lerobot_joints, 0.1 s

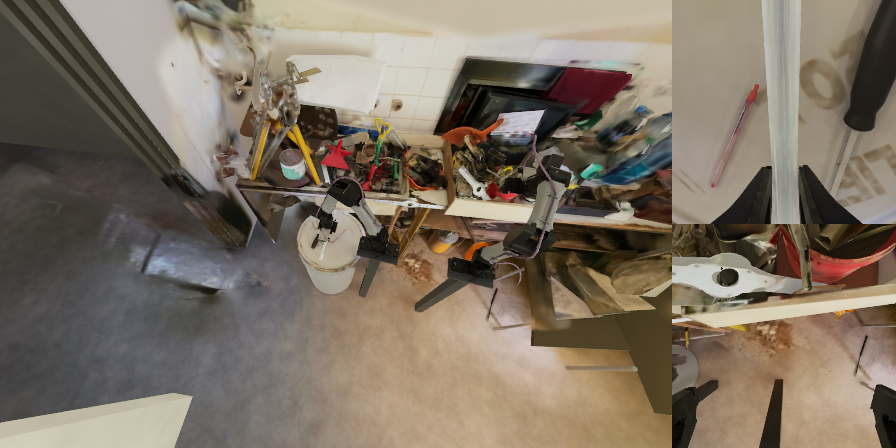R joints -13 75 91 -79 -6 -12, 277 -275 306, 46 0 -89, 0 -100 0, 90. L joints 75 127 55 -17 1 -105, 82 528 -107, 1 -1 -100, -1 100 -1, 14. Camera -561 309 1149, 49 13 -86, 26 -97 0
{"right_j1.pos": -13.0, "right_j2.pos": 75.2, "right_j3.pos": 90.9, "right_j4.pos": -78.9, "right_j5.pos": -6.1, "right_j6.pos": -11.6, "right_grip.pos": 100, "left_j1.pos": 75.1, "left_j2.pos": 127.3, "left_j3.pos": 54.6, "left_j4.pos": -17.3, "left_j5.pos": 0.8, "left_j6.pos": -105.4, "left_grip.pos": 16}

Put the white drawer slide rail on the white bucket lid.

{"right_j1.pos": -13.0, "right_j2.pos": 75.2, "right_j3.pos": 90.9, "right_j4.pos": -78.9, "right_j5.pos": -6.1, "right_j6.pos": -11.6, "right_grip.pos": 100, "left_j1.pos": 74.7, "left_j2.pos": 132.7, "left_j3.pos": 54.5, "left_j4.pos": -10.1, "left_j5.pos": -0.2, "left_j6.pos": -107.6, "left_grip.pos": 0}
